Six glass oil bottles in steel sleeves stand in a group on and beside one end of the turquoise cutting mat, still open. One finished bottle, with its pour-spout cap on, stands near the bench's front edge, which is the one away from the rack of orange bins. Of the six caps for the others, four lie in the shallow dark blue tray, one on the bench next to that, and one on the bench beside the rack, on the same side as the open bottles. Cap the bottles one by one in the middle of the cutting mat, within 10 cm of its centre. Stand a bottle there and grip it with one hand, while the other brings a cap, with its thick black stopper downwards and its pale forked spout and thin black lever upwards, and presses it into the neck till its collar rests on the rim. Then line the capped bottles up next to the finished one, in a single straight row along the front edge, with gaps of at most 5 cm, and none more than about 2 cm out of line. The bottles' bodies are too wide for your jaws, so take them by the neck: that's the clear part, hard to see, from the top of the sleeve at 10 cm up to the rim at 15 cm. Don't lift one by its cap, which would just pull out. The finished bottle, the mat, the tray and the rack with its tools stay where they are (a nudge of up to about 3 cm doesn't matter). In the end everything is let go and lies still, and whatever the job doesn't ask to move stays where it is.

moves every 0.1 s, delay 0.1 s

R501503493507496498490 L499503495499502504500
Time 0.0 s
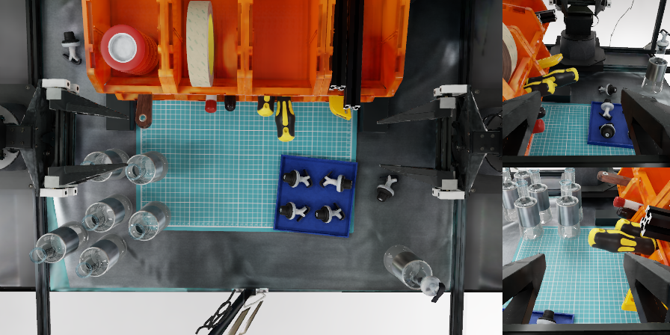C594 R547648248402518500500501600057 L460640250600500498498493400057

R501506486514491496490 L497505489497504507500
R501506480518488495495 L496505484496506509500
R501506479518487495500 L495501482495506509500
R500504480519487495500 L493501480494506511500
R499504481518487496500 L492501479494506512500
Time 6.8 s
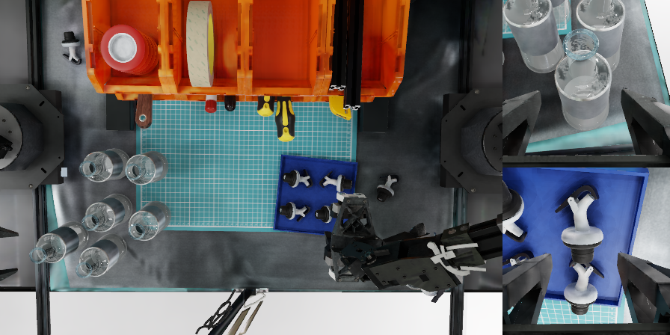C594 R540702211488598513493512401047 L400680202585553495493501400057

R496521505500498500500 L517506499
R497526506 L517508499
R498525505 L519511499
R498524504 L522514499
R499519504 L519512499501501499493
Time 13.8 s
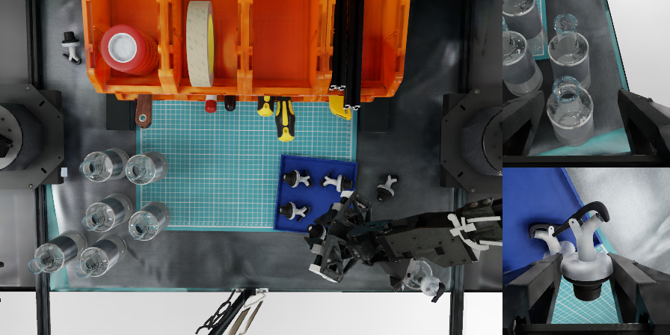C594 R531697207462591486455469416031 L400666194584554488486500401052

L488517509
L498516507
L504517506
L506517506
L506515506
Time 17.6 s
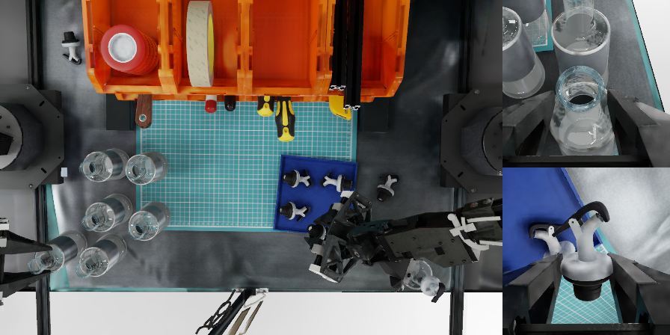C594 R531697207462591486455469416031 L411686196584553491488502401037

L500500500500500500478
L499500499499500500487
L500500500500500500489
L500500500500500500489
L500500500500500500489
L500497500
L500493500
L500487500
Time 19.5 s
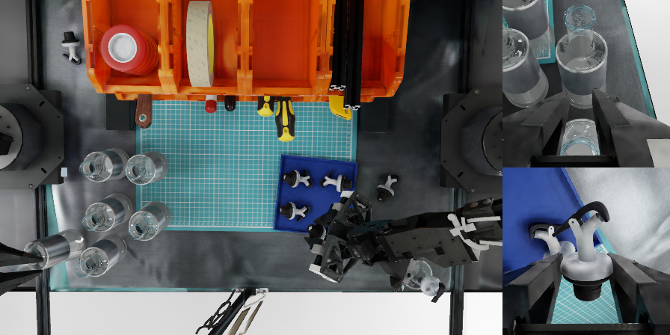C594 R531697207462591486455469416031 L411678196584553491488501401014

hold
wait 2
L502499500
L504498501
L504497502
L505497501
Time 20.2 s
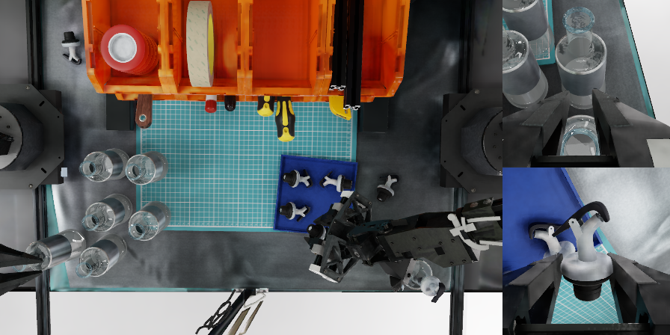C594 R531697207462591486455469416031 L412677196584553490488501401014

L506497502
L506498503
L505497502500500500507
L504498503500500500507
L502497502501500500536
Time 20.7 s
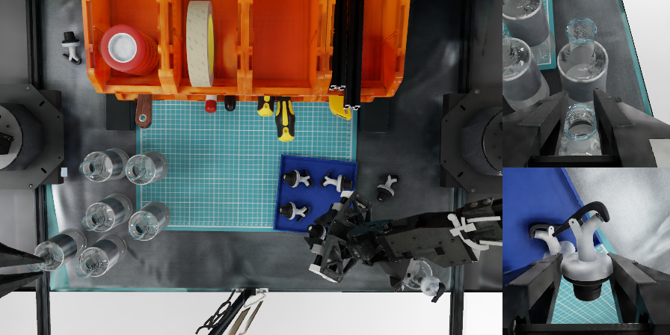C594 R531697207462591486455469416031 L413675196584553490488501401018

L500495502501500499533
L495496502500499499520
L490497501
L482501500
L478504500
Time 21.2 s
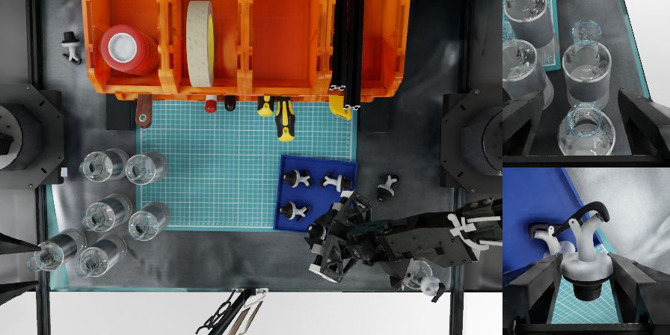C594 R531697207462591486455469416031 L412674197584553491488501401053

L481505501
L486507501
L489509501
L490509502
L492508502
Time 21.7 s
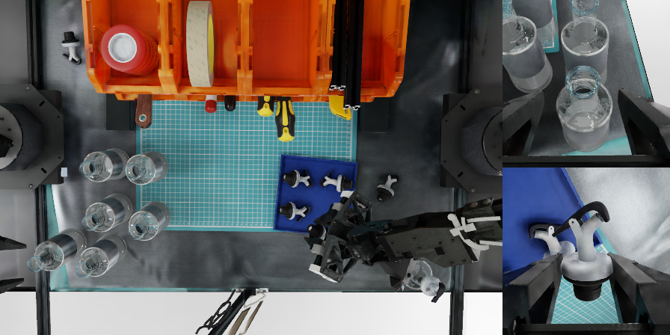C594 R531697207462591486455469416031 L405676198584553490488501401053

L493507502
L494507502
L494507502
L495507502
L496505502
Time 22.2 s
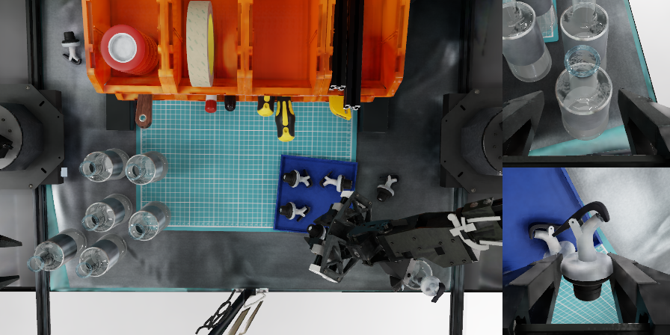C594 R531697207462591486455469416031 L402679198584553490488500401053

L499503502
L500502502
L500502502
L500502502
L500502501
hold
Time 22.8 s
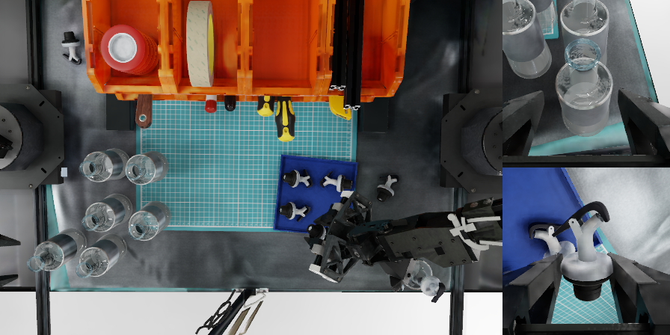C594 R531697207462591486455469416031 L401679198584553490488500401053

hold
hold
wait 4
L508506499
L514510497
L514508497
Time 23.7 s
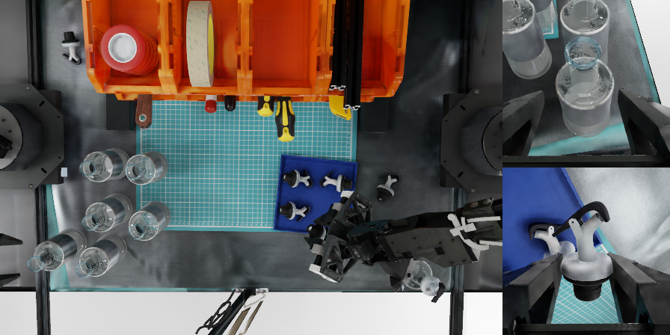C594 R531697207462591486455469416031 L402681198584553490488501401053

L515507498
L513506499
L513507499
L511506499
L510504499
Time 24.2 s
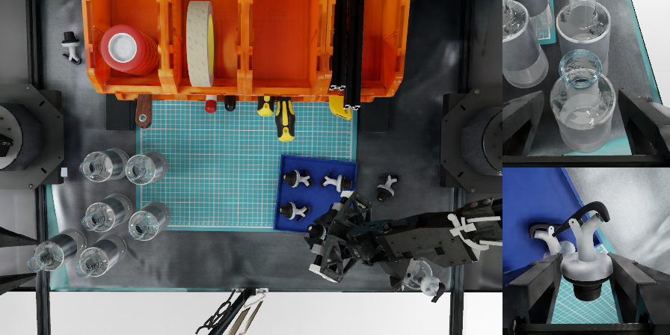C594 R531697207462591486455469416031 L407684197584553490488501401053

L509504500
L509504500
L509504500
L507503500500499500493
L505501500500500500493
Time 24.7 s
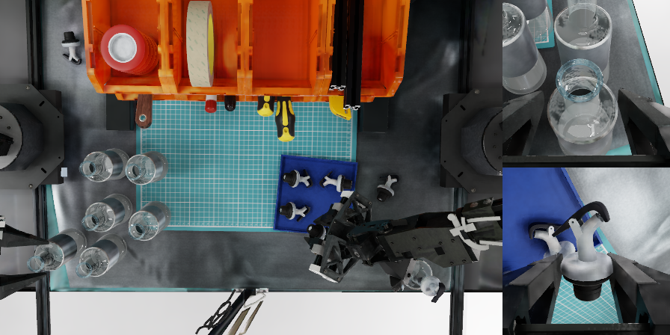C594 R531697207462591486455469416031 L410686197584553490488501401052

L504500500500500500486
L503500500500500500489
L502499500500499500494
L502499500
L502499500
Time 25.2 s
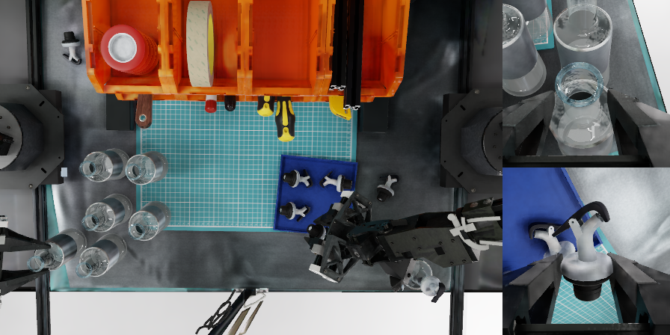C594 R531697207462591486455469416031 L411686197584553490488501401037

hold
L500500500500500500477
L500499499500501500477
L500500499500500500487
L500500499500500500489
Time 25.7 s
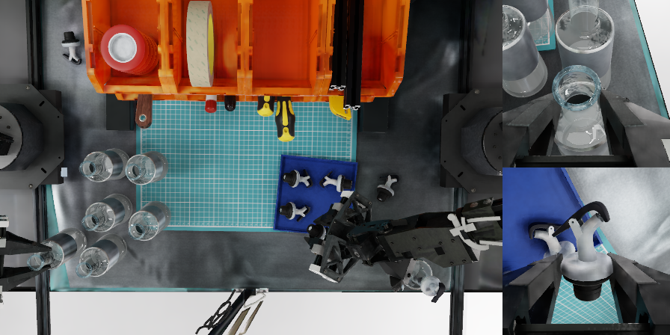C594 R531697207462591486455469416031 L411686197584553491488501401026

L500500500500500500489
L500499499500500500489
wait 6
L500497500
L500493500
L500488500
L500485501
L499481500
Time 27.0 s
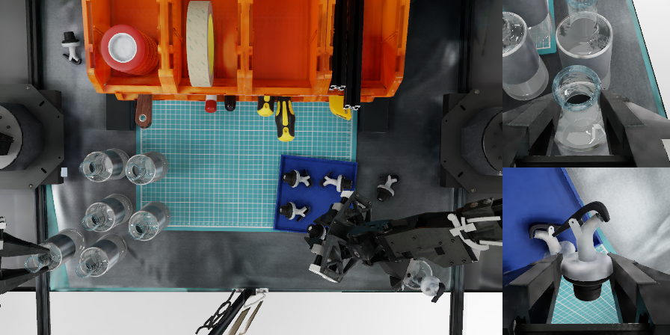C594 R531697207462591486455469416031 L411684197584553491488502401026

L500479500
L500486500
L500494500
hold
hold
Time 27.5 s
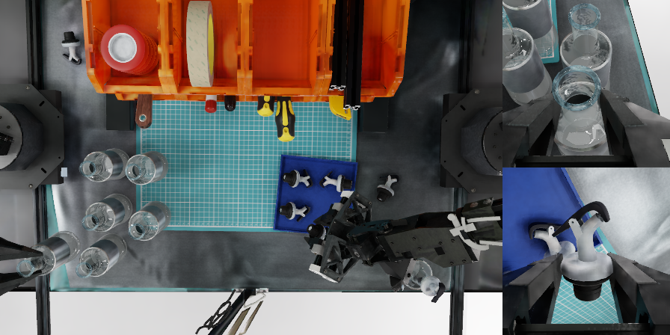C594 R531697207462591486455469416031 L411678197584553491488502401026

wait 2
R497498498495505502490 L496486492499503500490
R494495497491510504490 L493473485499505500490
R494494497491509505490 L492473485499505500490
R495493498491509505490 L495471485499505500490
R494491497490509505490 L498467485499505500490
R493489497489510506490 L501462484499505500490
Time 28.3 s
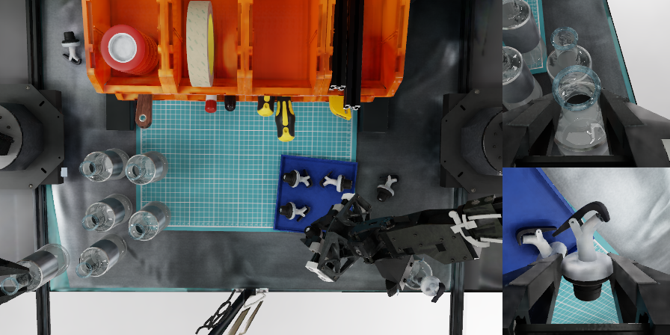C594 R529697205456588482447458426031 L409668192584553486483502402026

R495491499492507504490 L502473489499503500490
R495491499492507504490 L507473490499502500490
R495491499490508505490 L512469489499503499490
R494489498488510506490 L515462487498502499490
R495491499492507504490 L511474491
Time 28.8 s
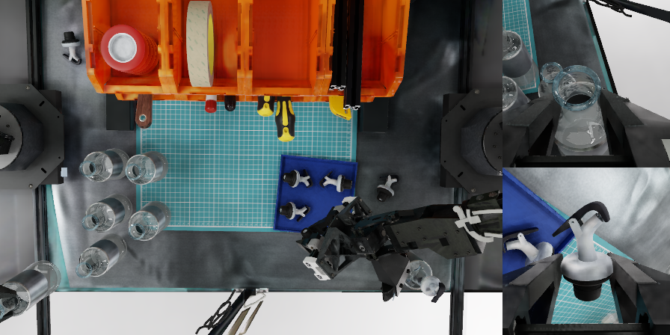C594 R527695204448582476442446440031 L412655187583554483478503402026

R495490499492507504490 L516477492
R494489498490508505490 L523476491
R493488499489509506490 L528473490498499500490
R493487500488509506490 L534480492498498500490
R493486499488509506490 L538486494498497499490
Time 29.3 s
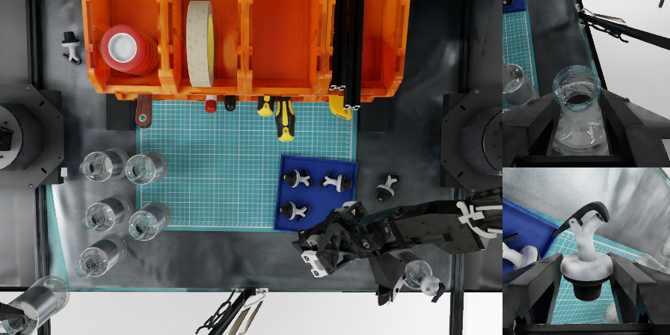C594 R524692204440575472439435456031 L421645184583554484479503402026

R492486499487509506490 L540491495498496499490
R493487500487510505490 L540498496499496499490
R493487501487510505490 L540502498499497499490
R493487500486509505490 L541505499499497499490
R495489501490506504490 L527503498
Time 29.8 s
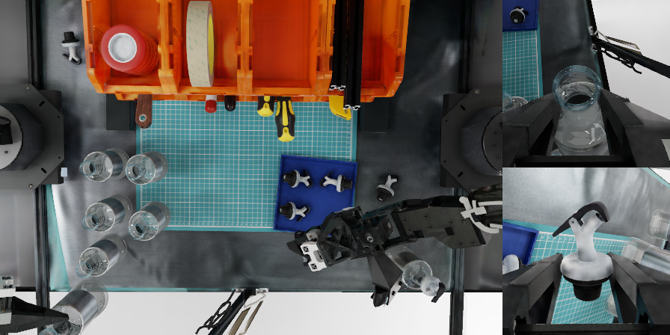C594 R522689203432566468438425477031 L439643184583554490487502401026

R495489501491506504490 L527505500499499499490
R495488501490507504490 L530509501500499499490
R494486501487508505490 L537513505500498499490
R495488501490506504490 L526510504
R495488501491505504490 L523514506500499499490
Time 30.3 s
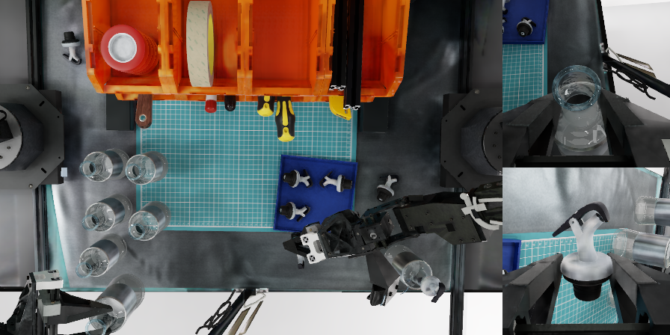C594 R519686203426558466440420495031 L453647186584554494492501400026

R495488502489507504490 L526518507501499500490
R494487503487508505490 L532522512
R496490503490506503490 L523516509500499500490
R496490502490505503490 L521516509500499500490
R495490503489506503490 L523518510
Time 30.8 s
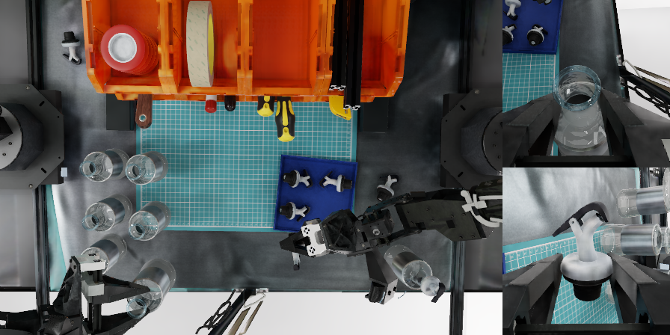C594 R518683204420549465444418512031 L464653191584554497495501400026

R494489504487507504490 L530522515500499500490
R496492502491505503490 L521516512
R496493503491505503490 L519516512499499499490
R496492504489506503490 L521519514
R495491504487507503490 L526523520500500500490
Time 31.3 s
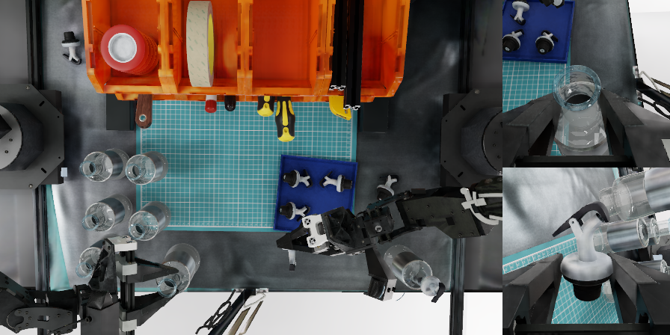C594 R516679205416540465449419528031 L474660196585553499498501400026

R496495504491505502490 L518517515
R496494504490505503490 L517516515
R496492504488506503490 L519518516
R496492505487507503490 L523522523499500501490
R497494504491505502490 L516515519
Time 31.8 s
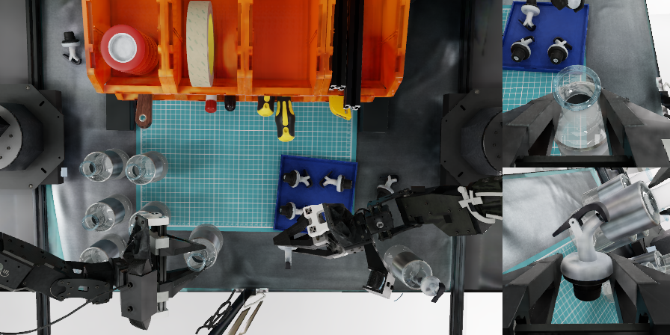C594 R514676206411531466456423546031 L484667204585553500499501400026

R497494503491505503490 L515515518
R496493505488506503490 L517515520
R496492506486506503490 L521519526
R498494504491504502490 L514514520
R497493504489505503490 L513514519
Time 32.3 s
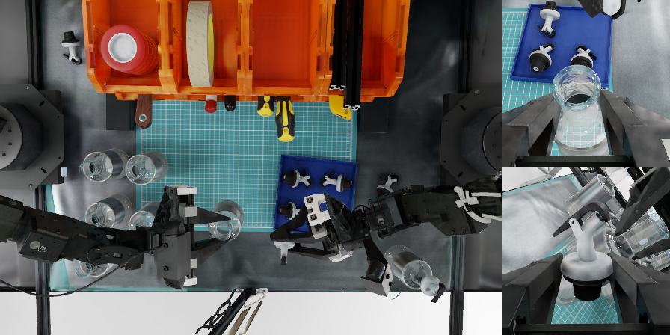C594 R512673207408522469463430561031 L494673215585553501500501400026

R495490507484507504490 L515516520
R496492506487505504490 L512513518
R496491507486506505490 L506512512
R495490509483507505490 L500510502
R494488510480508506490 L498516497
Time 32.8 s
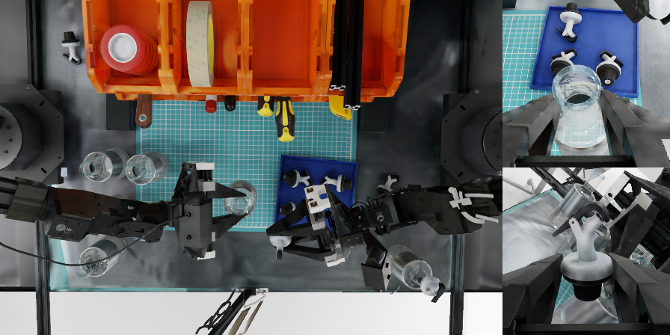C594 R510669210404511474472443577031 L499678222585553501500501400026

R494488510480508506490 L497521496
R493488511479508507490 L497519498
R492486510479507508490 L497515498
R491486510479507509490 L497510498
R490486510479507509490 L498509499
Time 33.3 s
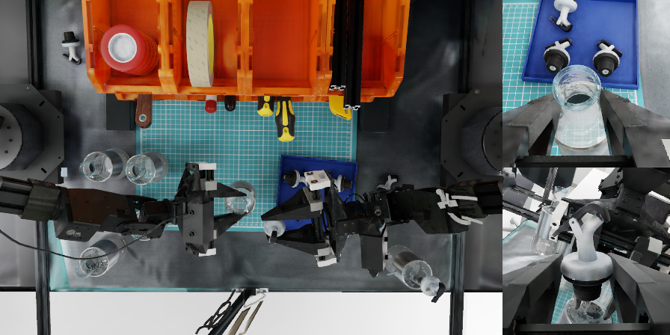C594 R507666216401496485487470594031 L499685222584554500499501400026

R486489510479506509490 L497506499
R484491509480506510490 L497504499
R482497507486505508490 L497502499
R484501504492503506490 L497502499
R485501503496502504490 L497502499
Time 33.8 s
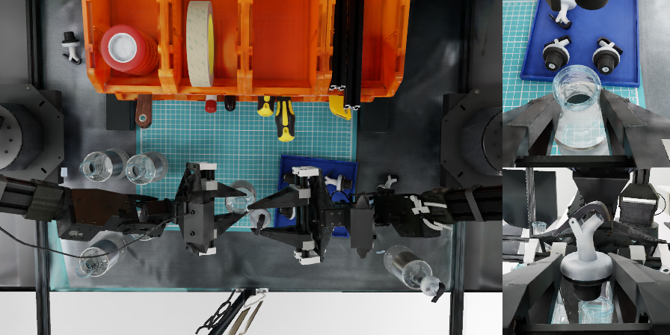C594 R501665219402483497497496600031 L499686222584554499499501400026

R487501502497501503490 L497503499
R490499502498501503490 L497502499
R491498501498501503490 L497502499
R492498500498500503490 L498502499
R492498501498500503490 L498502499
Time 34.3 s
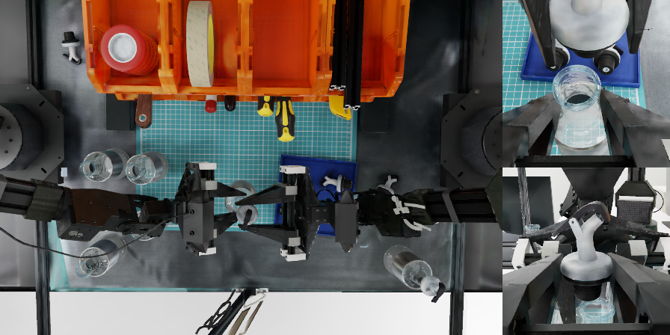C594 R496667220402481499499500600031 L499686222584553500499501400026

R492499502 L498501500
R494496501
R497495501
R499494499
R499493499
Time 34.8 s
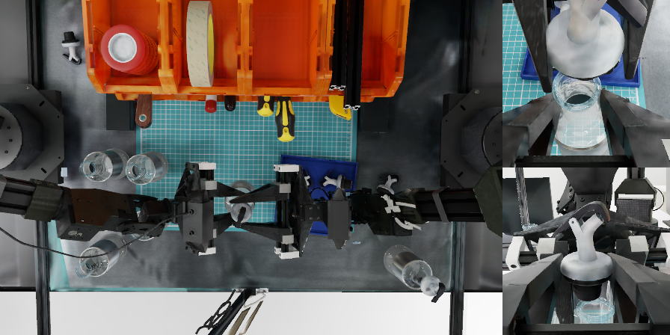C594 R494669221402480500499501600031 L499686222584554500499501400026

R499493500
R499493500
R499494500
R500496500
R500496500
R500498500
R500498499
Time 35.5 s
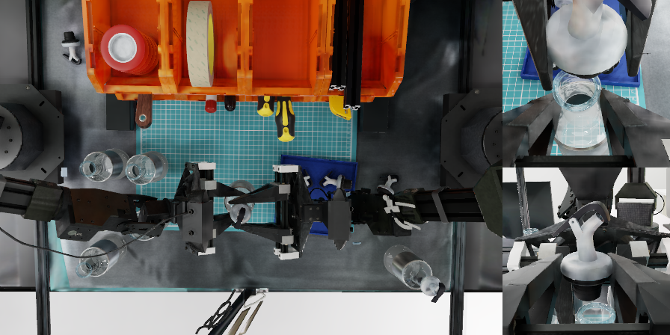C594 R494668221402479499499501600031 L499686222584554500499501400026

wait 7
R499501502
R498504504500501499490
R498506504
R497508505501500498490
R498509503
R499508501
R499507500
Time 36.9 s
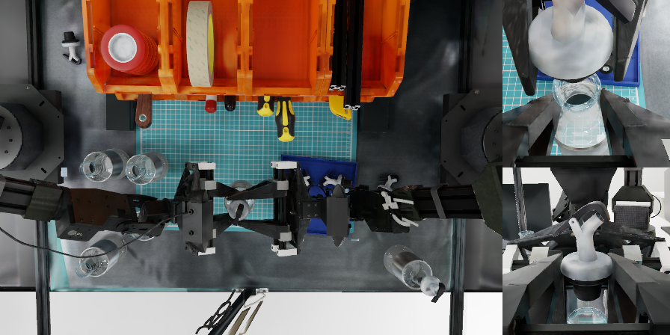C594 R493667222402478500499501600031 L499686222584554500499501400026

R500509499
R500508499
R500506499
R500504499
R500503500
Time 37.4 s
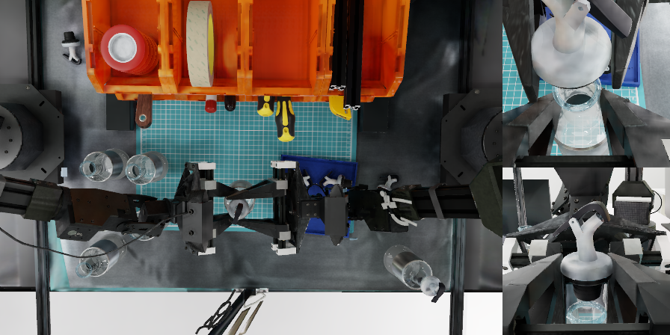C594 R493669222402480499499500600031 L499686222584554500499501400026

hold
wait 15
R500500499
R499501499500500501490
R499504500
R499503500
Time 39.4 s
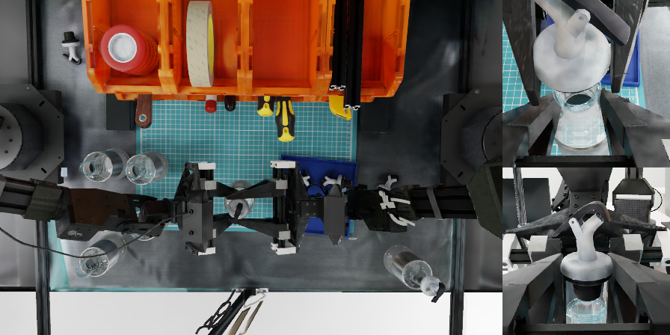C594 R493670222402480499499500600031 L499686222584554500499501400026

R500505500
R500507499
R500510499
R500510500
R500509500
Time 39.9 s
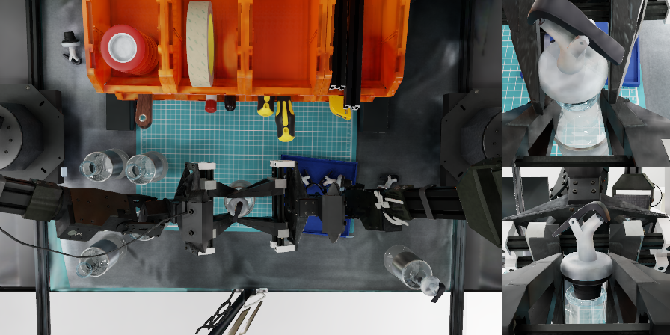C594 R493673222402480500500500600031 L499686222584554500499501400026

R500508500
R500509499
R500510499
R500511499
R500511500
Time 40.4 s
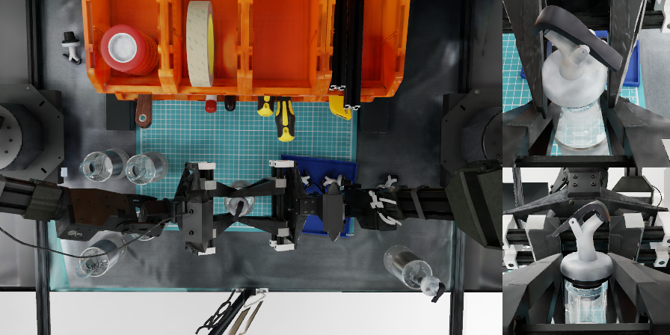C594 R493674222403476500500500600031 L499686222584554500499501400026

R500510500
R500511500500500497490
R500510499500500497490
R500510500500500497490
R500511500500500496490
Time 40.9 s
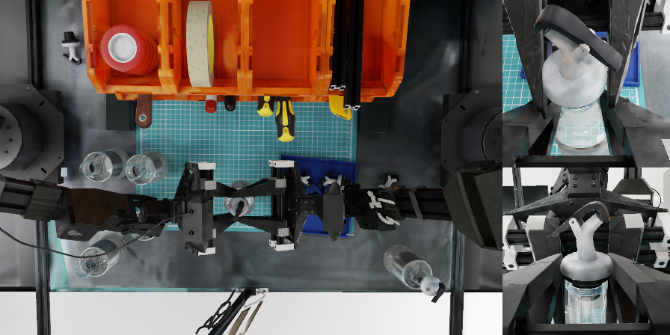C594 R493674222403475500500500600031 L499686222584554500499501400026

R500511499500500496490
R500511499500500496490
R500510499500499496490
R500511499501499496490
R500511500501500496490
R500510499500500496490
R500511499500500496490
R500512500501500495490
R500514500501499494490
R500515499501499494490
R500516500501500493490
R501516499501499493490
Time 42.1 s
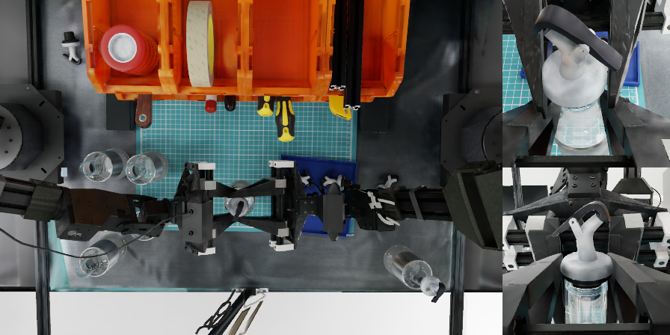C594 R493674222403476500500501600031 L499686222584554500499501400026

R501515500501500493490
R501515500501500494490
R501516500501500494490
R501515500501499494490
R501515500501499494490
R501515500501500494490
R501516500501499494490
R501516499501499494490
R501516500501499494490
R501515500501499494490
R501516500501499494490
R501515500501500495490
R501515499501499495490
R501516500501499494490
R501515501501500494490
R502516499501499494490
R501511499501500496490
R501507499500500498490
R500505499
R500502497500500499490
R500504497
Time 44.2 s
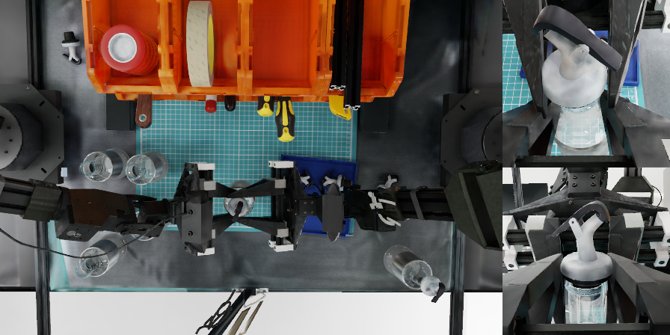C594 R493674222403477500500501600031 L499686222584554499499501400026

R500503498
R500504497
R500505498
R500507498501500497490
R500509499501500497490
R500511500501500497490
R500515500501500496490
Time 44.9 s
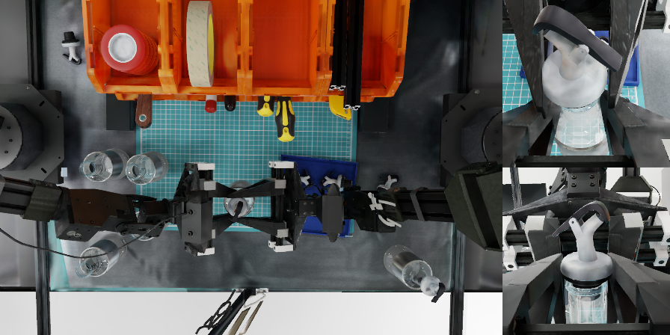C594 R493674222403476501501501600031 L499686222584554499499501400026

R500514500501499496490
R500513500500499496490
R500513499500499496490
R500513499501499496490
R501514500501499496490
R501513499501499496490
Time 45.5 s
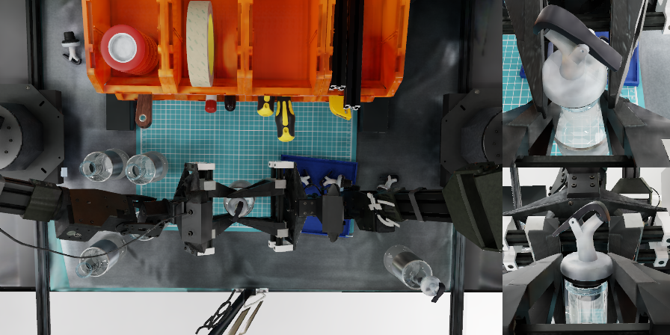C594 R493674222403476501501501600031 L499686222584554499499501400026

R500513500500499496490
R500513500500499496490
R500513500500500495490
R500513499500499495490
R500513500500500496490
R500513500500500496490
R500513499501499495490
R500513500501499495490
R500513500501499495490
R500514500500502495490
R500515500500505495490
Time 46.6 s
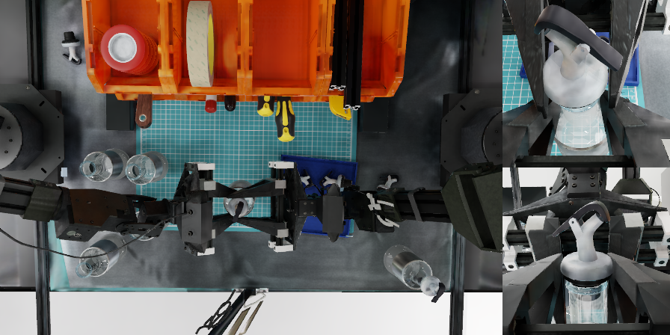C594 R493674222403475501501501600031 L499686222584554499499501400026

R500516501501507495490
R500516501501507494490
R501516500501502494490
R500516501501497494490
R500516501502494494490
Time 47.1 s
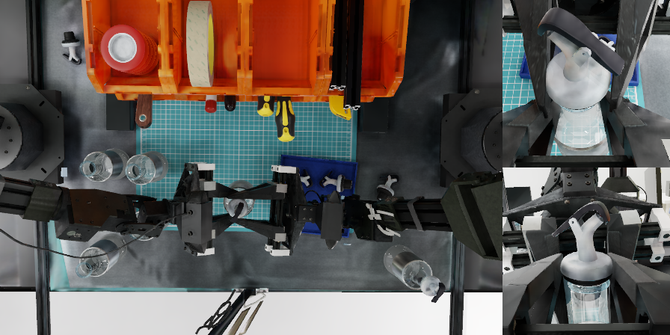C594 R492675222403476508508503600031 L499686221584554499499501400026

R501516501501493494490
R501516501500495494490
R500516501501497494490
R500515501501498495490 L501501501
R500516501501498494490
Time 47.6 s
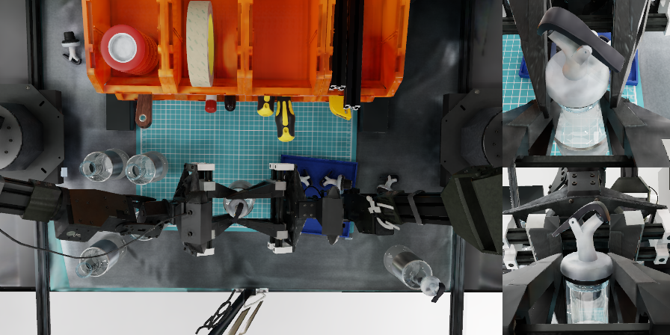C594 R493675222403476502502502600031 L498686221584554499499501400026

R500515502500499495490
R501516502500499494490
R501515502500499495490
R501515502501499495490
R500515502500499495490
R500515502500500495490
R500515502501499495490
R501515502501500494490
R501515502501500494490
R501508502500500497516
R501501502500500500516
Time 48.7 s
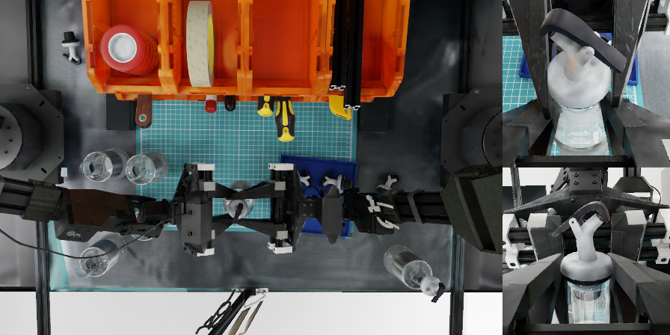C594 R492675221403476501501502600032 L498686221584554499499501400026

R501502502500500499514
R500503505
R515503507
R530503507
R532501506
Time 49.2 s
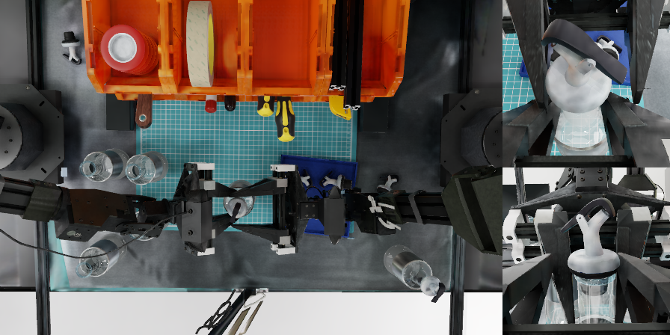C594 R495677222403477501501502600046 L499686222584554500500500400026

R532494505 L504491499
R532492509500499500500 L508482499
R536494516500500498500 L508479498
R539495518 L508477500
R541495521500500498500 L508473500499499496490
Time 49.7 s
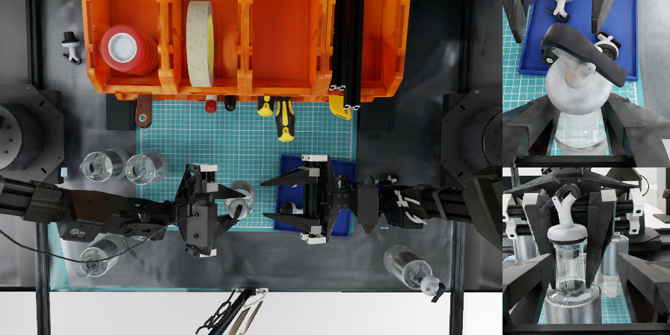C594 R509677226402480501501502600046 L499686221582558499498502400026

R530495516 L508472500499499494490
R525496509501500498500 L514467494499499494490
R523498505 L520461488499500494490
R519500499506499497500 L528462477499500494490
R514501493511497495500 L532467470498500495490
